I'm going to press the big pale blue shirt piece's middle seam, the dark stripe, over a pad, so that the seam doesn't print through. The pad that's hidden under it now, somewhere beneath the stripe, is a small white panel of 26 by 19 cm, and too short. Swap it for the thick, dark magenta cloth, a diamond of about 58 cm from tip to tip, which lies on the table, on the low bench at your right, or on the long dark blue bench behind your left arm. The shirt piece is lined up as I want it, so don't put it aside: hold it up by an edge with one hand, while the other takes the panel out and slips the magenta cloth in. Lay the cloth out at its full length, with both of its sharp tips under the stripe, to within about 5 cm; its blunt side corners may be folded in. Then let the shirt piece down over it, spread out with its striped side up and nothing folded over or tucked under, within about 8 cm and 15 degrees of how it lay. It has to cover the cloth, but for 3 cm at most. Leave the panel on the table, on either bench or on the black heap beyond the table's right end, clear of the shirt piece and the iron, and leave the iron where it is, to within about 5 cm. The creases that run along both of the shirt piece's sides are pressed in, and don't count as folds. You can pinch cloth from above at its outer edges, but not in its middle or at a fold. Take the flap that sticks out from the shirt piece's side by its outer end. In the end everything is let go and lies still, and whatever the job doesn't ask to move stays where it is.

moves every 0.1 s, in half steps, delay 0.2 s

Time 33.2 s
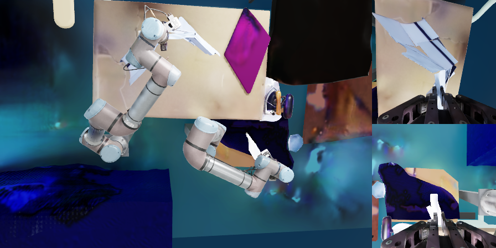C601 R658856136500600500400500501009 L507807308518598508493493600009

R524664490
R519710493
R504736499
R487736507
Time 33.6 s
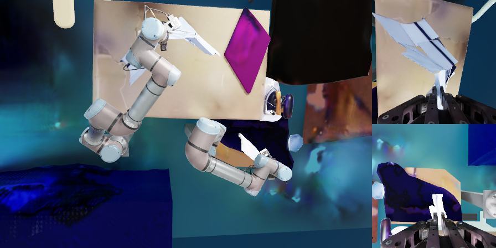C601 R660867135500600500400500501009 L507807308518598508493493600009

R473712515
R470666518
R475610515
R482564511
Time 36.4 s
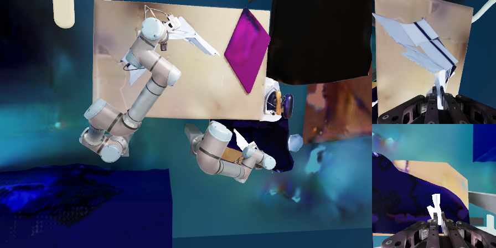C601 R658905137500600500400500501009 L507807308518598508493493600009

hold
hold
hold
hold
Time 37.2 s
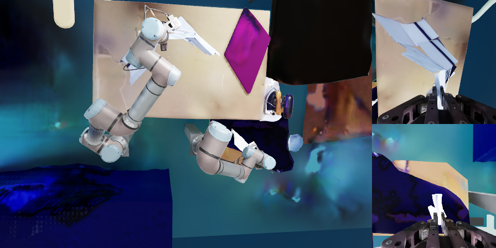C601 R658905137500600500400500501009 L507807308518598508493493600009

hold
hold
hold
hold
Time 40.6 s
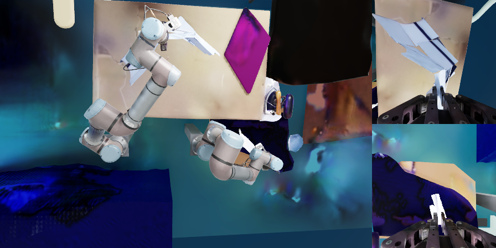C601 R673908133499600501400499502009 L507807308518598508493493600009

R681616491
R676638500
R668658510
R666682519
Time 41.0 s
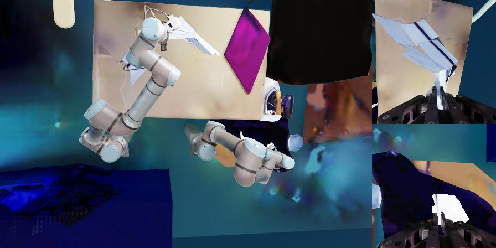C601 R699922130499600501400499502009 L507807308518598508493493600009

R657694526
R636692529
R609670530
R577632526
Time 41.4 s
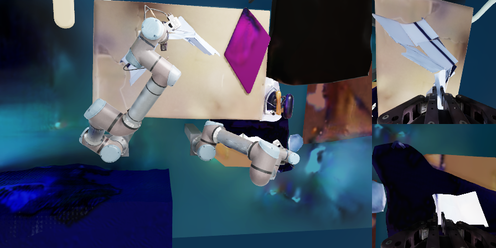C601 R718942132499600500400499502009 L507807308518598508493493600009

R548586519
R528550511
R516526506
R509512504
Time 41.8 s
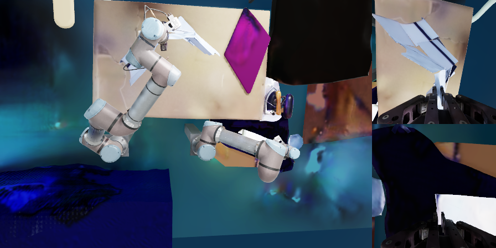C601 R728958134499600500400499502009 L507807308518598508493493600009

R507504502
R505502503
hold
hold
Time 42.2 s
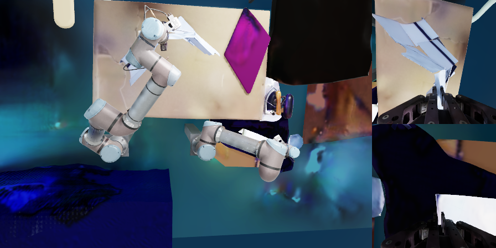C601 R730961135500600500400499502009 L507807308518598508493493600009

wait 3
R500508500
R502518500
R504522499
R504528499
R506530499
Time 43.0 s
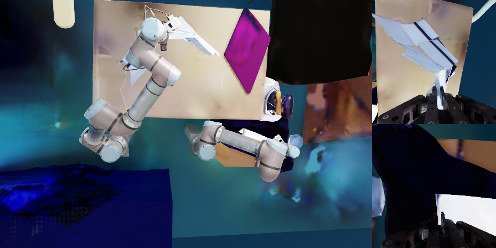C601 R730962135500600500400500501009 L507807308518598508493493600009

R506530499
R504524499
R504524501
R504522501
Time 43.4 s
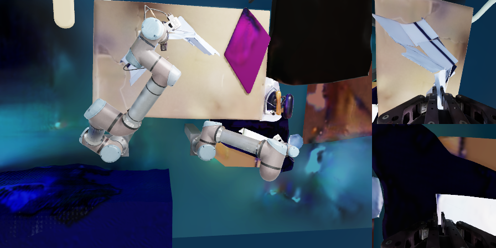C601 R731965135500600500400500501009 L507807308518598508493493600009

R504522501
R504522499
R504518499
R502514500500502500533
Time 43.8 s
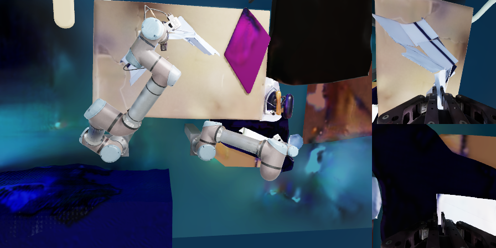C601 R731968135500600500400500501009 L507807308518598508493493600009

R502510500500502500533
R500506500500502500533
R500504500500500500533
R500502500500500500522
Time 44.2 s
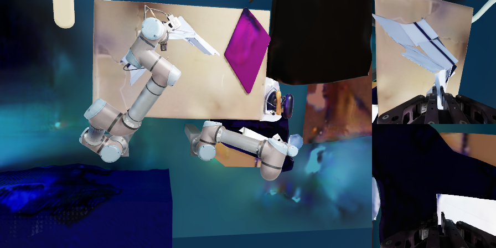C601 R732970135500600500400500502015 L507807308518598508493493600009

R500502500500500500506
hold
hold
hold
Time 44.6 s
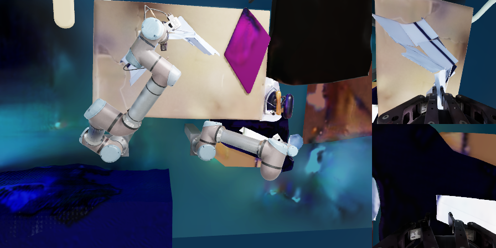C601 R732970135500600500400500502042 L507807308518598508493493600009

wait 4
R500488500
R500478500
R500468500
R500460500
R498470500
R498478500
R498486500
R498492500
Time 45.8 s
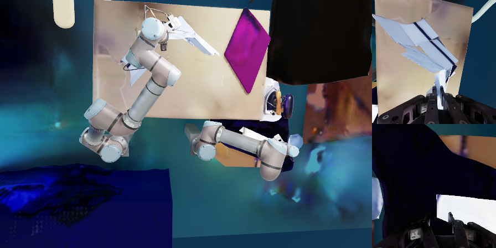C601 R732966135500600500400500502042 L507807308518598508493493600009

R498494500
hold
hold
hold
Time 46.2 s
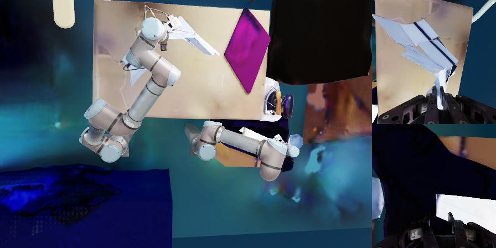C601 R732965135500600500400500502042 L507807308518598508493493600009

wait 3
R498494500
R490468502500504500500
R475430508500510500500
R456386513500518500500
R431344520500524500500
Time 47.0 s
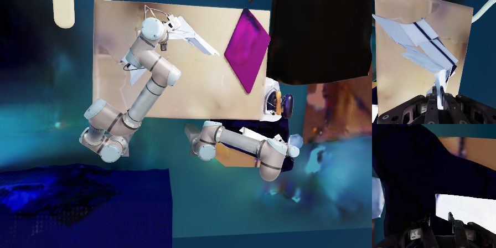C601 R731963135500600500400500503042 L507807308518598508493493600009

R404310529500530500500
R375288536500536500500
R344278544500540500500
R371330535500532500500
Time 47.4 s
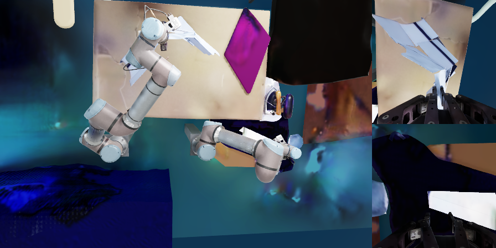C601 R724946138500600500401500512042 L507807308518598508493493600009

R349336541500534500500
R331346548500536500500
R303346555500540500500
R340384545500532500500
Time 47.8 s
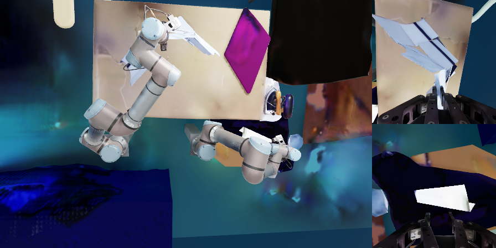C601 R707923142500600500404500526042 L507807308518598508493493600009

R326398547500534500500
R322416548500534500500
R311428551500536500500
R313442550500536500500
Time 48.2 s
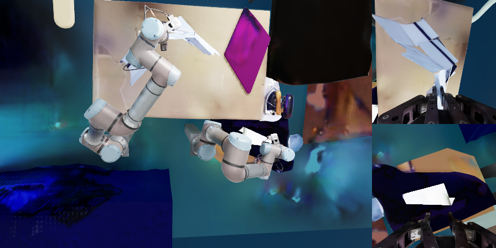C601 R686906148500600500409500540042 L507807308518598508493493600009

R328460546500532500500
R355476537500526500500
R393488527500520500500
R430494518500512502500
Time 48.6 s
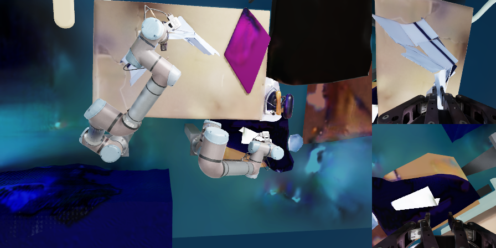C601 R664898154500600500415500553042 L507807308518598508493493600009

R459498510500508502500
R479500505
R490500502
R496500501
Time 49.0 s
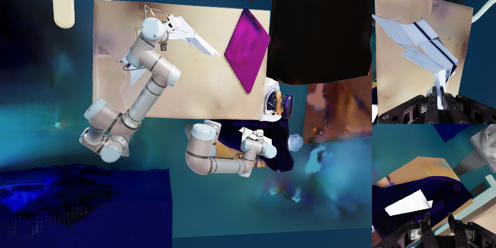C601 R654897157500600500419500558042 L507807308518598508493493600009

hold
hold
hold
R502500501
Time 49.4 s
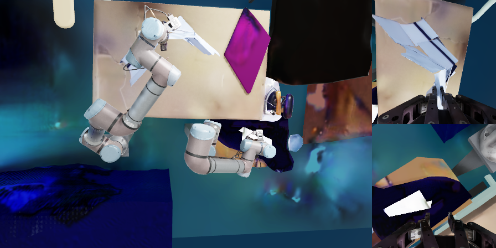C601 R653897157500600500419499559042 L507807308518598508493493600009

R506500509500502500500
R513498519500506498500
R523498531500512498500
R532496545500516498500
R541496562500522498500
R547496577500526500500
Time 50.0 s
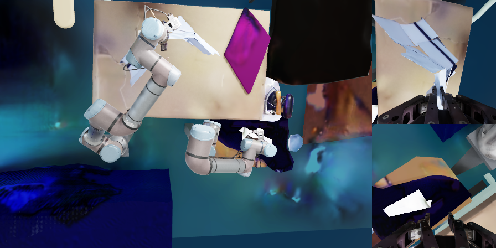C601 R654897159500600500421500561042 L507807308518598508493493600009

R551498594500530500500
R551500611500534500500
R551504625500536500500
R548506638500538498500
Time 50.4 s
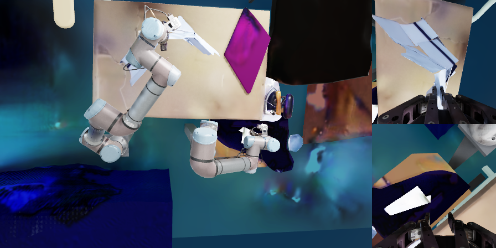C601 R659897168500600500428500569042 L507807308518598508493493600009

R543512652500540498500
R537516662500540498500
R529520670500542500500
R519524677500542500500
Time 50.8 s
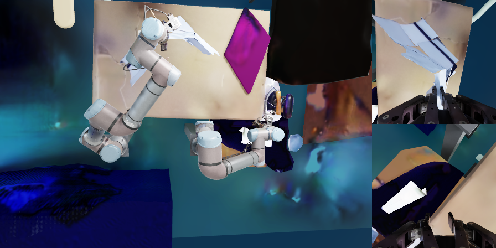C601 R665898184500600500439500580042 L507807308518598508493493600009

R509528679500540500500
R498530678500540500500
R489532672500538500500
R482532664500534500500
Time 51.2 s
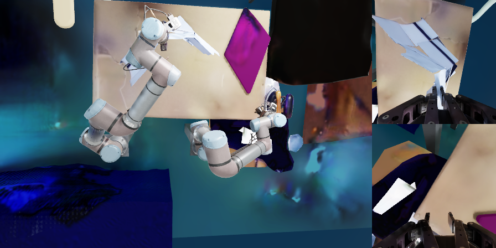C601 R667901204500600500454500589042 L507807308518598508493493600009

R477532651500532500500
R473530637500528500500
R474528616500524500500
R477524595500520500500
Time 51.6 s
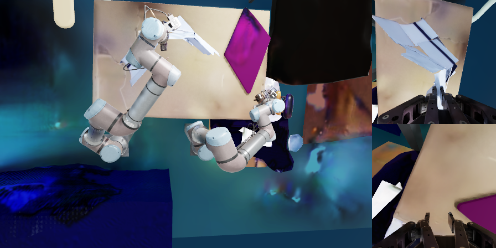C601 R665904224500600500468500595042 L507807308518598508493493600009

R483518569500514500500
R489512544500508500500
R494506526
R497502513
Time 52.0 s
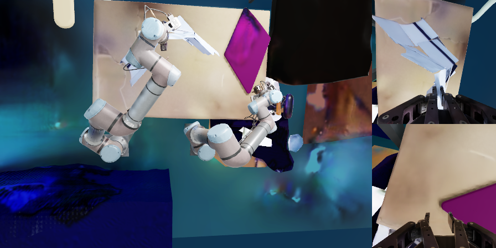C601 R662907235499600500476500597042 L507807308518598508493493600009

R500500508
R501500504
hold
hold
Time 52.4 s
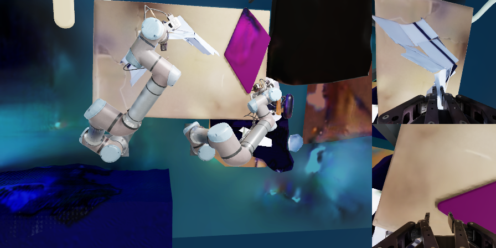C601 R661908238499600500478500597042 L507807308518598508493493600009

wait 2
R498510499
R493520498
R491528496
R486532495
R486532495
R487532497
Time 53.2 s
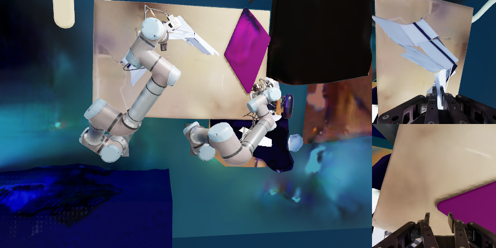C601 R662909239500600500478500597042 L507807308518598508493493600009

R487530497
R487528497
R489526497
R489522497
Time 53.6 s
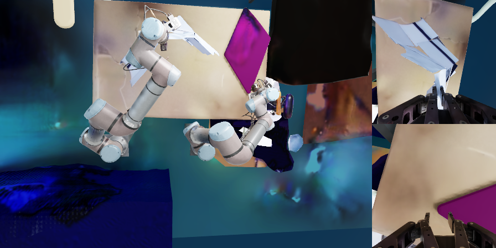C601 R660913238500600500478500597042 L507807308518598508493493600009

R491518496
R493518496
R493516498
R493516498
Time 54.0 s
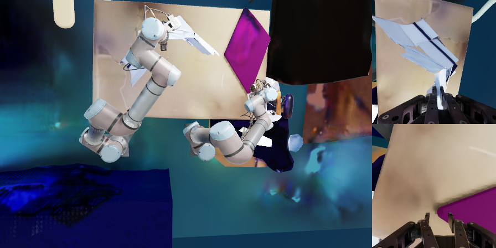C601 R659916238500600500478500597042 L507807308518598508493493600009

R493516498
R495514497
R495514497
R495512497
